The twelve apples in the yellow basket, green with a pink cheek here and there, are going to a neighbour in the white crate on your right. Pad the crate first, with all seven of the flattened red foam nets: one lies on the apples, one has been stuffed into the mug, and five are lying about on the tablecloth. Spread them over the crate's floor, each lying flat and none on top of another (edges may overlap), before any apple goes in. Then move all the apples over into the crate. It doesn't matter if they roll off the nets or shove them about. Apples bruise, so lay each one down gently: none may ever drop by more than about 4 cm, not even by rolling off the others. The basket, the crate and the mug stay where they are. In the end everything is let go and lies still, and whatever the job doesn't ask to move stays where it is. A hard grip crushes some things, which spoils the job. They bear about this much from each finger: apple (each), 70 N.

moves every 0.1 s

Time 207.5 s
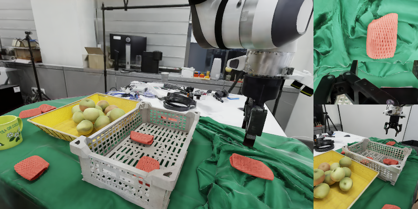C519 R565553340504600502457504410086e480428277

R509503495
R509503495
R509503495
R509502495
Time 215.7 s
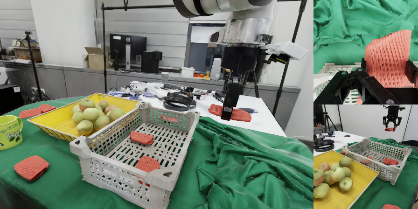C519 R548538345499600500460500409061e468418276

R461481520
R457483524
R466483523502500498490
R466486523502500497490
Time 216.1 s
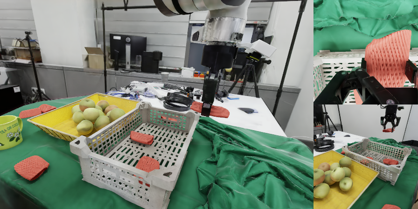C519 R537538349498600498460497408061e463415278

R466489524503501497490
R461493527503501497490
R469492524503501497490
R471498523503501497490
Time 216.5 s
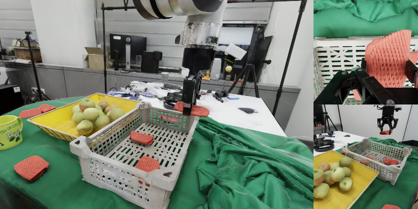C519 R526540353498600497461497408061e459413279

R473504522504501497490
R471511523504501497490
R478507521503500497490
R483514520503500497490
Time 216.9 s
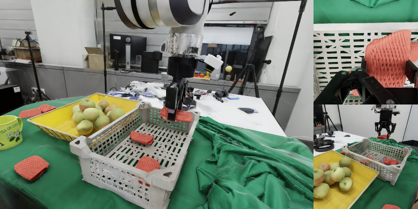C519 R516546356497600498461497408061e458413281

R489521520503500496490
R491530520503500497490
R496525519503500497490
R500529518502500497490
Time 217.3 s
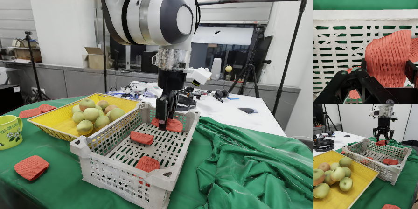C519 R511556357498600498461497408061e462416283

R505531517502500497490
R507536517502500497490
R507528517503500497490
R509527518503500497490
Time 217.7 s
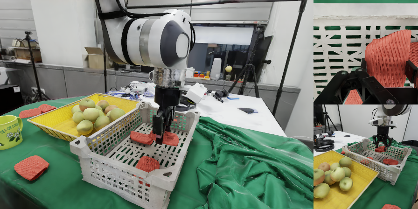C519 R510568357498600497462496408061e468421287

R511523518503500497490
R512520519503500497490
R513517519503500497490
R513512520503500497490
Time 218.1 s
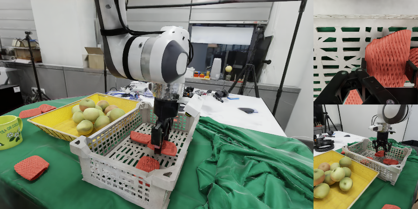C519 R509576357497600498462497408061e472425289

R514509519502500496490
R514506519502500496490
R513504519502501496490
R513503519503501496490
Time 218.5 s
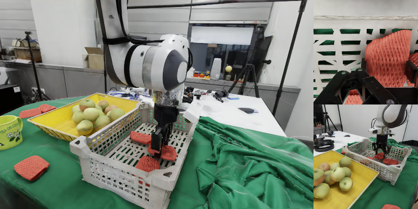C519 R509580357497600497462496408061e474428291

R513503518503500496490
R513504518503500496490
R513503517502500496490
R513500518502500496490
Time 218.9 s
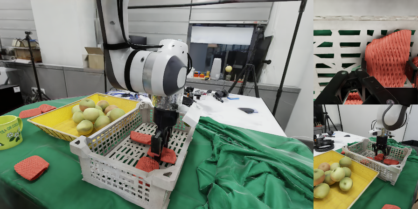C519 R509582357497600497462497408061e475429292

R513497518502500496490
R513496518502501497490
R512496517502501497490
R510497515502500497514
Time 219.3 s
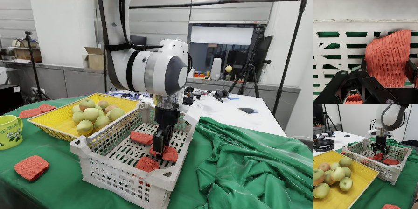C519 R511582360499600498462498408061e475430293

R507497510502500498509
R503498505501500499509
R502499500500500500505
hold
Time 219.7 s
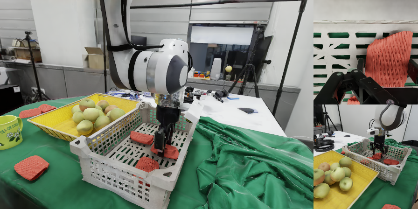C519 R513581362500600500462500408070e475430294

R500500498
R499500498
hold
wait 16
R499486500
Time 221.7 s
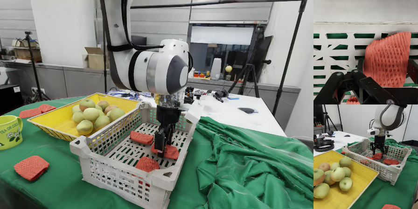C519 R512581361500600499462499408070e475430293

R499473500
R485456500
R470443500500502499500
R451438498
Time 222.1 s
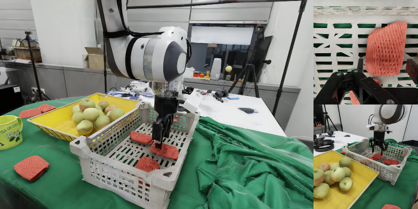C519 R510574363499600500462500407070e473426291

R440438496499503499500
R439450493499504499507
R445461491499504498507
R451471490499505498505
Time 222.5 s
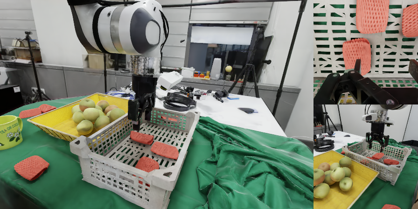C519 R491559365499600500463499407077e457415287

R466480491500505498500
R466486494500506499500
R463489497501506499500
R456491500501506499500
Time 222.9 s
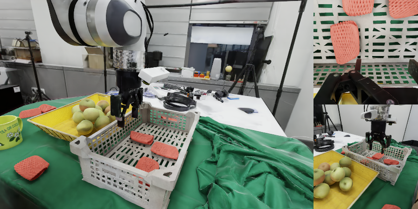C519 R480557363498600498461498408076e449411285

R464492501501505498500
R463492500502505497505
R462492499503505497505
R457492498503505498500
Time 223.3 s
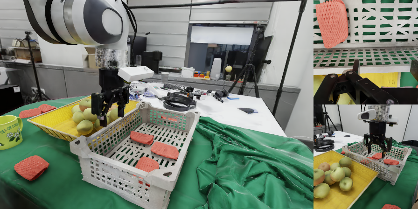C519 R467557362498600497460496408081e443409285

R467492499503505498500
R467491497503505497500
R465491495504505497500
R460492492504505497500
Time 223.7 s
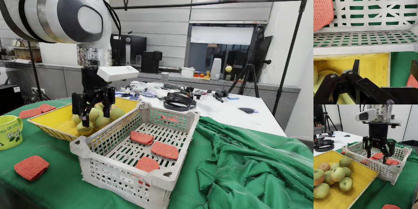C519 R455556359497600497459496409081e436407284

R468492494504505497500
R469492491503505496500
R468492489504505496500
R463493487504505496500
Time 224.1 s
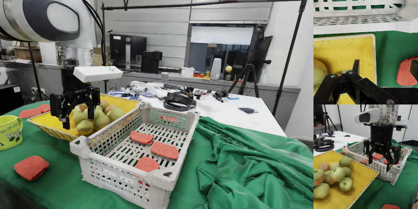C519 R444557355496600496457495410081e427406281

R472492491504504496500
R472495490504503496506
R471498490504504496506
R465501488505505497505
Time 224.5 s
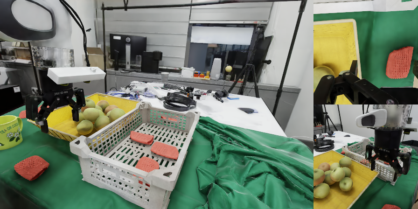C519 R434558350497600496457495410087e420405278

R472500492505504497500
R472504492505504497500
R474506493504505497500
R474508494504505497500
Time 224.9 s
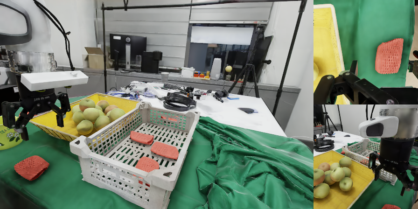C519 R425560345499600496456496410087e416405276

R475508495504505498500
R479506499504504499500
R481506501504504500500
R483506503504504500500
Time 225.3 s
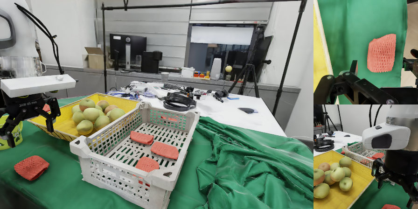C519 R420563342500600496455497411087e415405277

R485506504504504500500
R486506505504503500500
R487505505503503501500
R488505506503503501500
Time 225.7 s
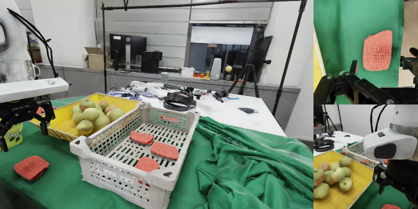C519 R416565340501600497454497411087e416405279

R489504506503503501500
R491504507504503501500
R492502508504503501500
R494501508504503501500
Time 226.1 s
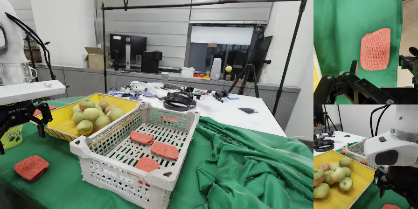C519 R415566339501600497454498411087e419406280

R495499509503503501500
R496499509503503501500
R497498510503503501500
R497498510503503501500
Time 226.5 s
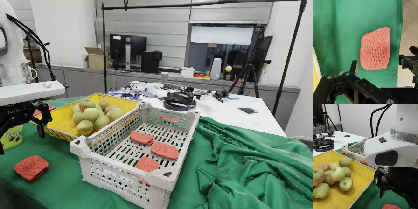C519 R414566340500600498453498412087e419406281

R497498508503502501500
R497499506
R498499504
R498499502
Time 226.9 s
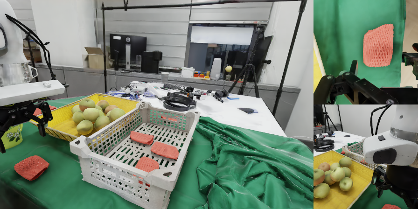C519 R414566341500600500452500412087e420406281

hold
hold
hold
hold
hold
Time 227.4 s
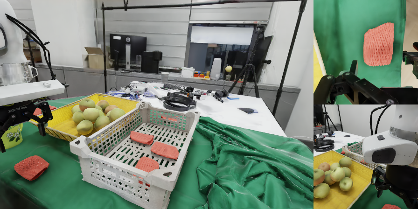C519 R413566342500600500452500412087e420406281

hold
hold
hold
R501510500
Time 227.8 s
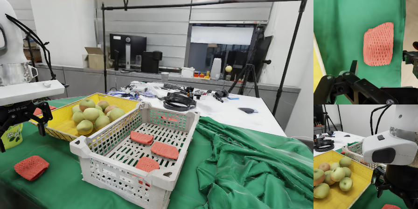C519 R413566342500600500452500413087e420406282

R502521500
R501534500e551520554
R499543498e548527567
R496544495498503503500e539528564
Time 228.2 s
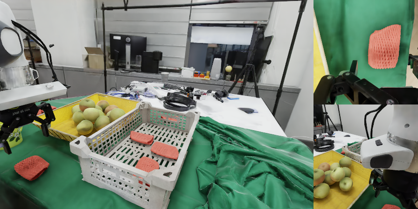C519 R415569343502600502454503411087e427408288

R496546493497503503500e526530564
R497543493497503502500
R498536496498502501500
R498525499
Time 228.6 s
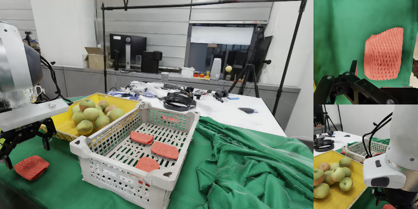C519 R414580342500600500453500412087e432414302

R499519500
R500515499
R501514498
R501514496e498512517
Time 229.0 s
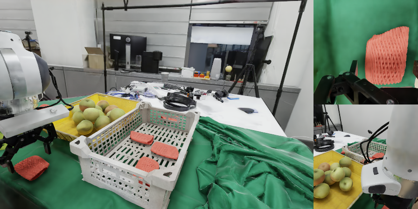C519 R414584343500600500453500412087e430418308

R501514496e498512517
R501514496
R502511496
R501508496
